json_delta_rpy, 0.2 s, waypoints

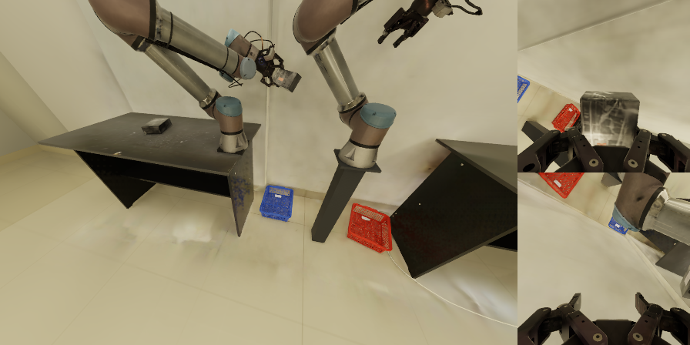R 285 -346 1156, 50 34 -80, -43 89 11, 88. L 284 98 1018, 32 -79 -52, 26 -45 85, 72. Camera -665 20 1112, 76 17 -62, 21 -98 0

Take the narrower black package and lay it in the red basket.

{"right": {"position": {"x": 1.5, "y": 55.1, "z": 5.6}, "rotation": {"roll": 5.0, "pitch": -8.2, "yaw": 20.6}}, "left": {"position": {"x": -2.3, "y": -52.7, "z": 42.9}, "rotation": {"roll": -0.1, "pitch": -20.7, "yaw": -11.1}, "grip": 0.37}}
